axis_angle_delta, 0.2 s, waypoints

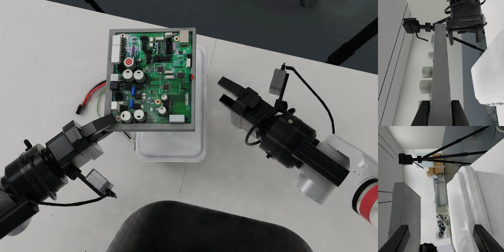R 414 -6 194, 40 91 -15, -10 -12 -99, 80. L 295 182 265, 68 -73 4, -3 -7 -100, 25. Camera 178 9 1075, 17 4 -98, 24 -97 0

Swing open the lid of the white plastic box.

right position: 0.2 0.1 -0.9; rotation: -0.64 0.26 0.72 0.8; gripper: 8.1
left position: -0.2 0.7 0.7; rotation: -0.12 -0.97 -0.20 0.2; gripper: 0.0
